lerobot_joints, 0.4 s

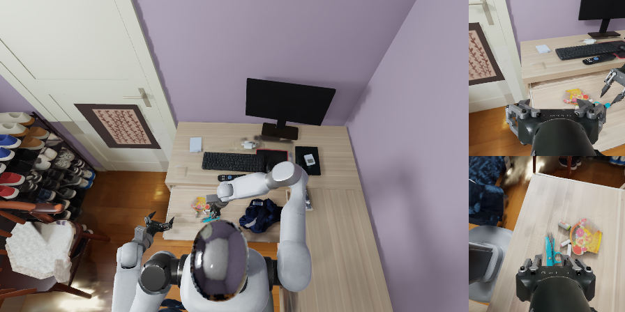R joints 28 86 -100 92 73 -27 -17, 348 121 66, -8 35 -93, 97 22 0, 40. L joints 128 -72 -75 -137 -28 31 30, 305 346 202, 80 -20 -57, -25 -97 -2, 102. Camera -100 -45 1422, 53 3 -85, 2 -100 -2
{"right_j1.pos": 27.7, "right_j2.pos": 86.0, "right_j3.pos": -100.3, "right_j4.pos": 92.2, "right_j5.pos": 72.7, "right_j6.pos": -27.4, "right_j7.pos": -17.0, "right_grip.pos": 39, "left_j1.pos": 128.0, "left_j2.pos": -72.5, "left_j3.pos": -75.0, "left_j4.pos": -136.6, "left_j5.pos": -27.5, "left_j6.pos": 30.8, "left_j7.pos": 30.4, "left_grip.pos": 100}

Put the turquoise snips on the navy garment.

{"right_j1.pos": 25.1, "right_j2.pos": 86.5, "right_j3.pos": -98.8, "right_j4.pos": 90.9, "right_j5.pos": 70.2, "right_j6.pos": -28.6, "right_j7.pos": -17.5, "right_grip.pos": 39, "left_j1.pos": 128.0, "left_j2.pos": -72.5, "left_j3.pos": -75.0, "left_j4.pos": -136.6, "left_j5.pos": -27.5, "left_j6.pos": 30.8, "left_j7.pos": 30.4, "left_grip.pos": 100}
